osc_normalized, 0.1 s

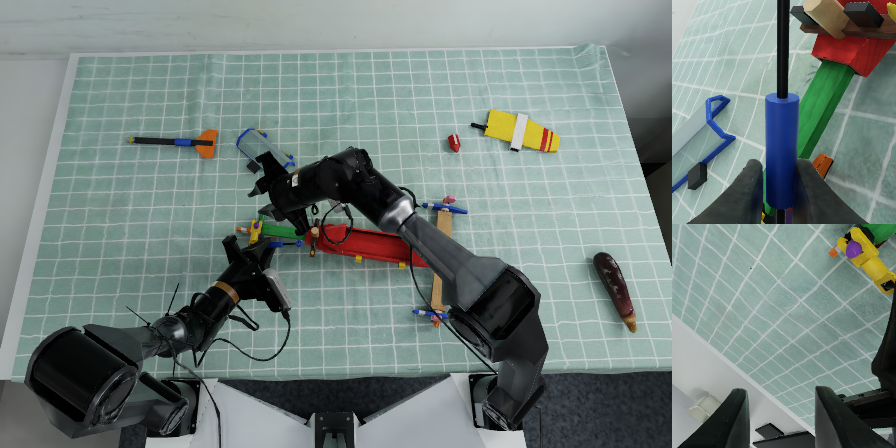R 324 123 212, 15 65 -75, -73 -43 -53, 27. L 284 130 79, 78 -44 -45, -60 -36 -71, 12. Camera 6 0 928, 36 -1 -93, -2 -100 0

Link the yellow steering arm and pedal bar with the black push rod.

[0.000, 0.000, 0.000, 0.000, 0.000, 0.000, 0.45, -0.003, -0.009, -0.014, 0.075, -0.015, -0.003, 0.86]
